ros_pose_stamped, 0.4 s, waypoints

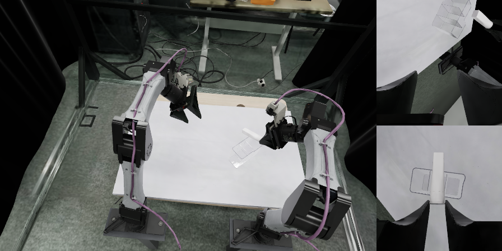R 297 -217 184, 44 62 -65, 75 -65 -12, 25. L 351 56 216, 0 -70 -72, -10 -71 69, 64. Camera -156 45 911, 56 3 -83, 8 -100 2
right_pose: {position: {x: 0.2969, y: -0.2169, z: 0.1839}, orientation: {x: -0.837, y: -0.355, z: -0.354, w: 0.219}}
right_gripper: {position: 0.0247}
left_pose: {position: {x: 0.3513, y: 0.0563, z: 0.2163}, orientation: {x: 0.926, y: -0.046, z: 0.020, w: 0.375}}
left_gripper: {position: 0.0642}

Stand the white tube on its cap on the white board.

right_pose: {position: {x: 0.2873, y: -0.1552, z: 0.1846}, orientation: {x: -0.735, y: -0.333, z: -0.494, w: 0.324}}
right_gripper: {position: 0.0107}
left_pose: {position: {x: 0.3561, y: 0.0211, z: 0.2202}, orientation: {x: 0.869, y: -0.077, z: -0.019, w: 0.488}}
